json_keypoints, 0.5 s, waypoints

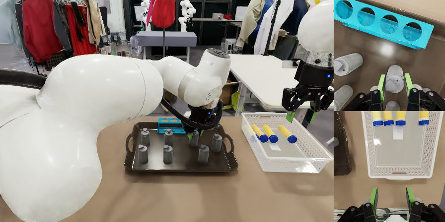R 498 -400 208, -1 1 -100, -1 -100 -1, 54. L 612 -106 58, 21 9 -97, 40 -91 0, 34. Camera -17 0 532, 86 0 -51, 1 -100 0
{"right": {"points": [499.0, -401.0, 327.5, 498.3, -363.1, 207.8, 497.7, -437.2, 207.3]}, "left": {"points": [587.0, -116.7, 175.1, 623.4, -130.5, 58.4, 601.4, -80.9, 58.3]}}

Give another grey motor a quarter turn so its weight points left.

{"right": {"points": [499.1, -401.0, 327.6, 498.3, -363.1, 207.9, 497.7, -437.2, 207.3]}, "left": {"points": [586.7, -116.3, 177.3, 615.9, -114.8, 60.5, 607.8, -96.4, 60.5]}}
